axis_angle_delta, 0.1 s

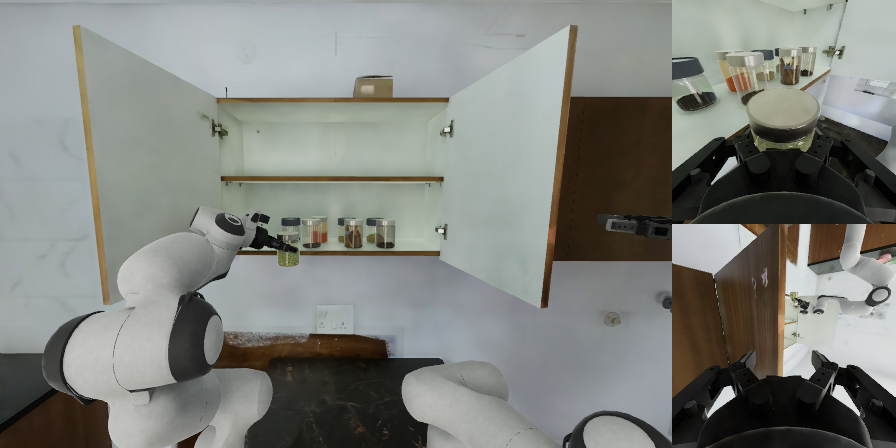R -50 -547 848, 62 78 6, -79 62 -2, 85. L 386 158 701, 53 -74 -40, -82 -58 -2, 78. Camera -577 21 919, 99 -3 -14, -3 -100 0

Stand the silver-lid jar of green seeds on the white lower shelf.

right position: 6.7 -3.1 0.7; rotation: 0.53 0.23 0.82 5.2; gripper: 8.5
left position: 2.5 3.6 5.6; rotation: 0.05 0.14 0.99 10.9; gripper: 5.1
